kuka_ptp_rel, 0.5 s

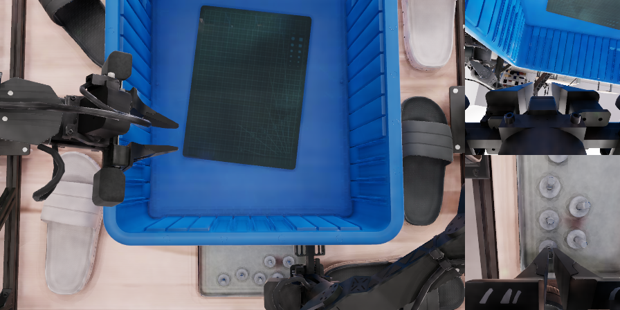R joints 43 128 97 -51 7 42, -296 -108 29, -1 18 -98, 100 1 -1, 5. L joints -11 66 57 -19 -5 -14, -57 89 279, -8 -87 -48, 98 0 -17, 27. Camera -118 -7 861, 6 2 -100, 0 -100 -2

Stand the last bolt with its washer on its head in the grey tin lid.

R: PTP_REL {A1 0.57, A2 -1.55, A3 1.85, A4 -3.70, A5 0.17, A6 0.86}
R: GRIP(13.5)
L: GRIP(28.1)
